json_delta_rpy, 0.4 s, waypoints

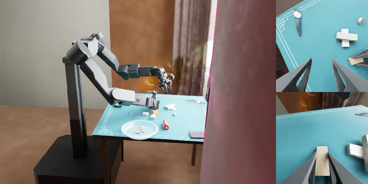R 504 58 12, 21 83 -52, 97 -26 -1, 28. L 602 182 100, 43 -26 -87, -53 -85 0, 55. Camera 548 -1832 816, -9 94 -34, 100 10 0

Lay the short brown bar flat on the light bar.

{"right": {"position": {"x": 28.6, "y": 4.5, "z": 50.3}, "rotation": {"roll": 1.1, "pitch": -0.8, "yaw": -8.5}, "grip": 0.18}, "left": {"position": {"x": 0.1, "y": 0.0, "z": 0.0}, "grip": 0.56}}
